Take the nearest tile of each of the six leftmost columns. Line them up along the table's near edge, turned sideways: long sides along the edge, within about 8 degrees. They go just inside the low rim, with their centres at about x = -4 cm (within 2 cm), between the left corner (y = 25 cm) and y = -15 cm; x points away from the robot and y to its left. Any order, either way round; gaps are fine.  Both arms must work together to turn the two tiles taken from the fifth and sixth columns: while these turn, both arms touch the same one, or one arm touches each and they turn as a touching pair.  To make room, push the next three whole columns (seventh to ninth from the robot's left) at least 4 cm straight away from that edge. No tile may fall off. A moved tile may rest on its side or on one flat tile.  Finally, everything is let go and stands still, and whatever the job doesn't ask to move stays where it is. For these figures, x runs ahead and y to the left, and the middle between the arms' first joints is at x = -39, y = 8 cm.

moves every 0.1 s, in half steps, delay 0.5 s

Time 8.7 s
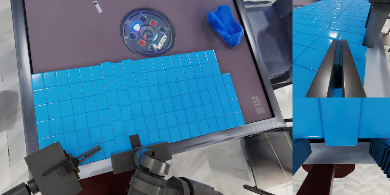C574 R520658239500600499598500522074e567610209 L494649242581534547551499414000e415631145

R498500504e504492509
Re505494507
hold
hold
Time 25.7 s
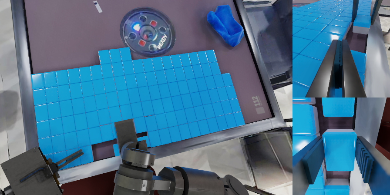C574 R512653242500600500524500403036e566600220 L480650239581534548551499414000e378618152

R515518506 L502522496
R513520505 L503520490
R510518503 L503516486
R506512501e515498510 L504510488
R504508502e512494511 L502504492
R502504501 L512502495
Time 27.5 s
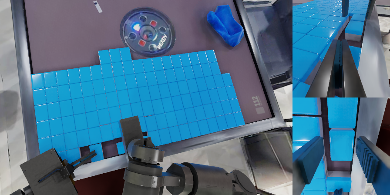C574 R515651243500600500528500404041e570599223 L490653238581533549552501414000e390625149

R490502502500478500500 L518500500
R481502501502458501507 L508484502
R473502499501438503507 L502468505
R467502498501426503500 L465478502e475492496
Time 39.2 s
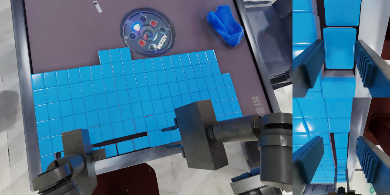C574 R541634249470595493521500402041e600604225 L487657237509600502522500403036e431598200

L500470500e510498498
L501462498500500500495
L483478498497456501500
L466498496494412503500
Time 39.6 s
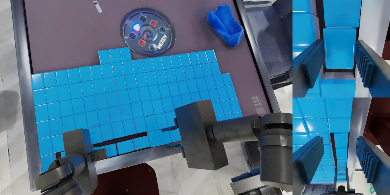C574 R541634249470595493521500402041e600604225 L487657237508600502523500403038e432598199

L461506493491402504506
L463504492491400504506
L463504492494402503500e494514490
L463504494495402504500e488512493
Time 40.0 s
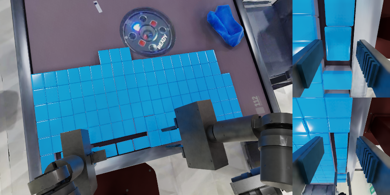C574 R541634249470595493521500402041e600604225 L487651237508600502530499404041e434598199

L460504495496402507500
L461504493497402505500
L480502494499446502500
L496502498499490502500e487496507
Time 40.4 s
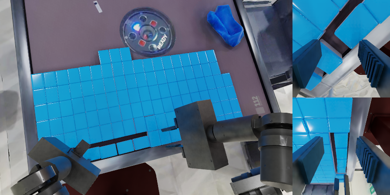C574 R541634249470595493521500402041e600604225 L479651236504600501587497451047e435603195

Le485494510
hold
hold
hold
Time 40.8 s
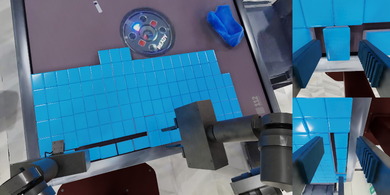C574 R541634249470595493521500402041e600604225 L471652235500600500599500517047e435606192

hold
hold
L496514500
L491528500
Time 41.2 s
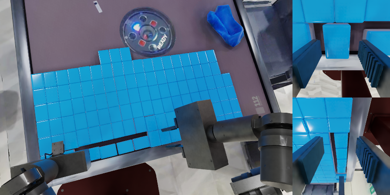C574 R541634249470595493521500402041e600604225 L471653234500600500598500522047e434606192

L493526501
L498522499e474500507
L500510500500500500493e473494513
L500502500500502500493
L500502500500500500460
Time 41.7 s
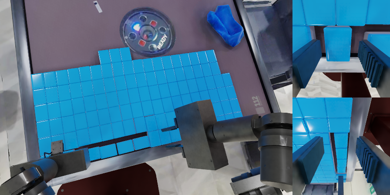C574 R541634249470595493521500402041e600604225 L470654234500600500598500522047e433606192

L500502500500500500460
L500488500500500500465
L501474498500500500465e490486515
L501458494500500500465e492480520
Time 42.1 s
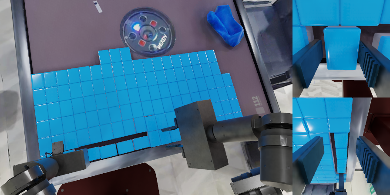C574 R541634249470595493521500402041e600604225 L470658234500600499598500522042e429607192

L498444495
L501466498500540500490
L502492501500580500490
L500500500500596500490
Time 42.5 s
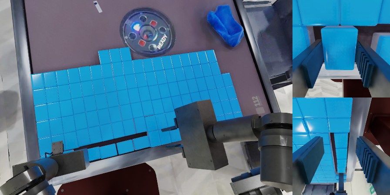C574 R541634249470595493521500402041e600604225 L470657234500600499598500522036e429606193

L500500500500604500490
L502500501500606500490
L499500502500606500490
L497500501500596500490e492496503
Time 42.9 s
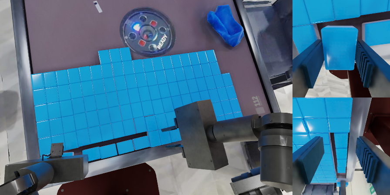C574 R541634249470595493521500402041e600604225 L470649233500600499600500500036e427602197

L499500502500584500490e502506496
L502518501500550500490
L504536500500518500490
L504524500500506500490
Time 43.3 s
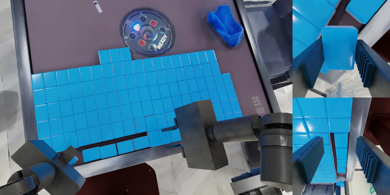C574 R541634249470595493521500402041e600604225 L470649233500600499568500427036e421597201

L500506500e507514490
Le509514491
hold
hold
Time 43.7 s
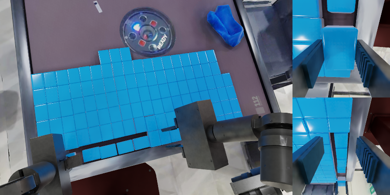C574 R541634249470595493521500402041e600604225 L470649233500600500525500403036e420596202

hold
L512512499
L522522500
L518522500
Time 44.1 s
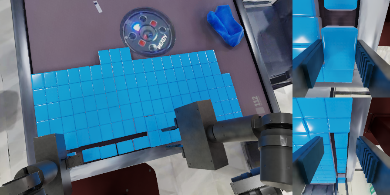C574 R541634249470595493521500402041e600604225 L470653233499600500523500403036e421598200

L512518502e523522483
L506512501e524524481
L503508499
L500504500
hold
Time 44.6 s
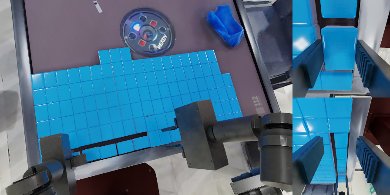C574 R541634249470595493521500402041e600604225 L473656234499600500523500403036e423599200

L500492500500500500514
L501484498500500500505e512504495
L501472498e514500498
L502462501501500498495
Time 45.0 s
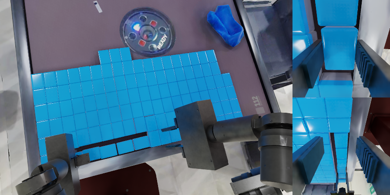C574 R541634249470595493521500402041e600604225 L474658234499600500523500403036e427602197

L482478500500456500500
L463498494500410500500
L459504492500400500506
L459506492498400499507
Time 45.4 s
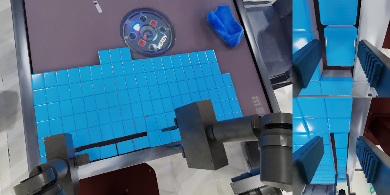C574 R541634249470595493521500402041e600604225 L474657234499600500523500403045e428602197

L458504494500400500500e488522480
L458504494500402500500e483518484
L458504494500402500500
L459506492500402500500
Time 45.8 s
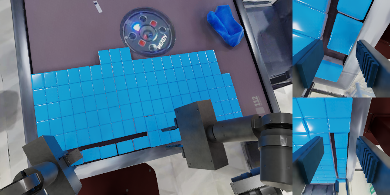C574 R541634249470595493521500402041e600604225 L469652233500600500562501422043e429605195

L476504494500446500500e491510491
L495502497498490499500e484498505
hold
hold
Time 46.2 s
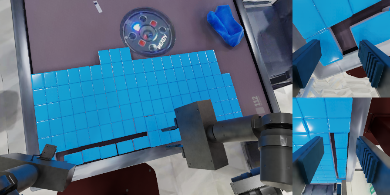C574 R541634249470595493521500402041e600604225 L460652232500600500599500488047e428610190

hold
hold
L499512502
L495522504
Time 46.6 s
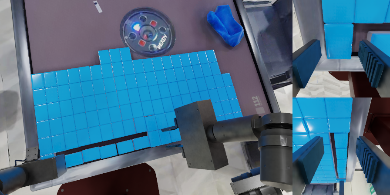C574 R541634249470595493521500402041e600604225 L457653230500600499598500522047e427612187

L496522503
L500520500e470498505
L500510500500500500492e468494510
L498502499499502502492
L500502500500500500460
L500502500500500500460
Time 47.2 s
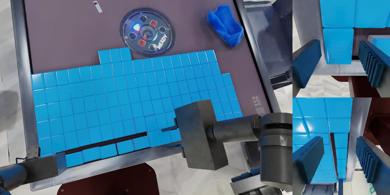C574 R541634249470595493521500402041e600604225 L456656232501600500598499522047e426613187

L498488499500500500465e487490511
L501474498500500500465e484484517
L502458496500500500465
L500444496
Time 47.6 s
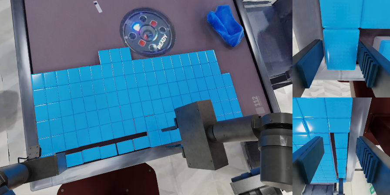C574 R541634249470595493521500402041e600604225 L456658231500600499598500522038e422612188

L502466496500540500490
L503492499500580500490
L502500501502596501490e457472522
L502500501502604501490
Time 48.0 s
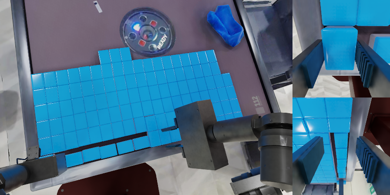C574 R541634249470595493521500402041e600604225 L456656231500600499598500522036e420611190

L503500499500606500490
L503500499500608500490
L504500500500596500490e497492505
L502500501500584500490e507502499
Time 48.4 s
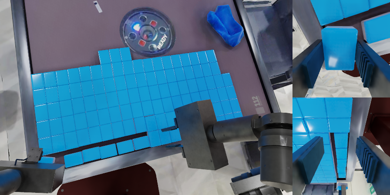C574 R541634249470595493521500402041e600604225 L457649230500600499598499482036e417606194

L504518502500550500490
L504536502500518500490
L503524499500508500490e512520486
L500506500e515516490
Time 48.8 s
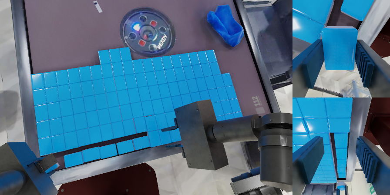C574 R541634249470595493521500402041e600604225 L457648230500600500553500415036e410600198

hold
hold
hold
L509510500
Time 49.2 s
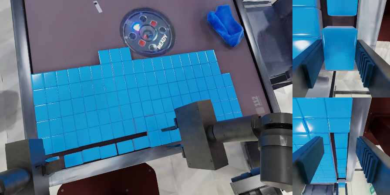C574 R541634249470595493521500402041e600604225 L458652231500600500522500403036e410601198

L517520502
L516522504
L510520503e529522484
L506512501e530524482
L505508498
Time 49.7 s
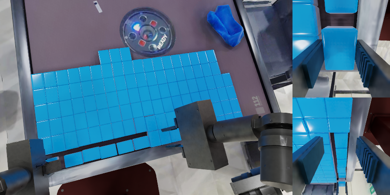C574 R541634249470595493521500402041e600604225 L458653231500600500522500402036e412603196

L503504499
hold
L498492499500498500514
L500482500500500500505e517502498
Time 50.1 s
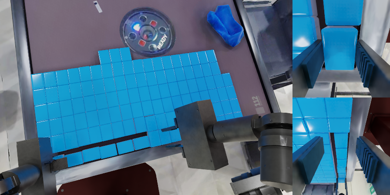C574 R541634249470595493521500402041e600604225 L461657231500600500522500402036e415606195

L500472500e520498501
L501462498500498500495
L496450498
L492440498
